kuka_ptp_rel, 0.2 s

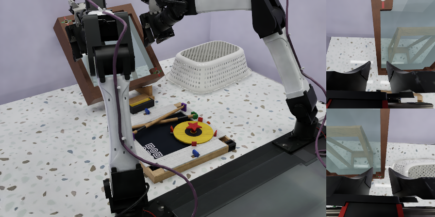R joints 24 120 110 -25 17 11, 552 -120 189, 83 3 -56, 5 -100 1, 51. L joints -22 115 103 -21 -20 -13, 546 149 202, 85 4 -52, 5 -100 0, 51. Camera -515 570 654, 71 -49 -51, -57 -82 0

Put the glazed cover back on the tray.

R: PTP_REL {A1 -0.10, A2 -0.07, A3 -0.16, A4 0.20, A5 -0.34, A6 -0.09}
R: GRIP(51.9)
L: GRIP(52.2)
